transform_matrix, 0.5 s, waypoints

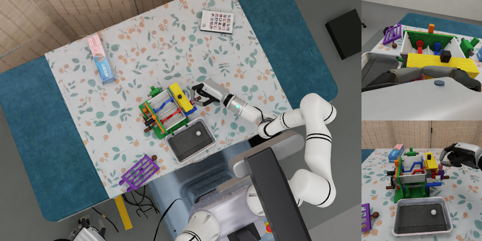R 423 -60 157, -6 94 -34, 99 11 13, 0, tips -11 84 125, -9 110 131, -17 87 81, -34 86 77, -53 91 74. L 181 478 154, 58 -18 -79, 74 52 42, 35, tips -5 66 135, -4 124 142, 7 85 85, 25 87 81, 44 93 78. Camera 255 77 1385, 10 -5 -99, -44 -90 0
right matrix: -0.158 0.985 -0.062 0.423 0.323 0.111 0.940 -0.060 0.933 0.128 -0.336 0.157; gripper: 0.000; thumb: -0.011 0.084 0.125; index: -0.009 0.110 0.131; middle: -0.017 0.087 0.081; ring: -0.034 0.086 0.077; little: -0.053 0.091 0.074
left matrix: -0.338 0.739 0.583 0.181 0.832 0.524 -0.183 0.478 -0.441 0.423 -0.791 0.154; gripper: 0.035; thumb: -0.005 0.066 0.135; index: -0.004 0.124 0.142; middle: 0.007 0.085 0.085; ring: 0.025 0.087 0.081; little: 0.044 0.093 0.078

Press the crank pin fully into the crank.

right matrix: -0.158 0.985 -0.066 0.422 0.321 0.115 0.940 -0.058 0.934 0.127 -0.334 0.145; middle: -0.017 0.087 0.082
left matrix: -0.337 0.739 0.584 0.181 0.832 0.524 -0.183 0.478 -0.441 0.424 -0.791 0.154; gripper: 0.039; thumb: -0.005 0.067 0.134; index: -0.004 0.123 0.142
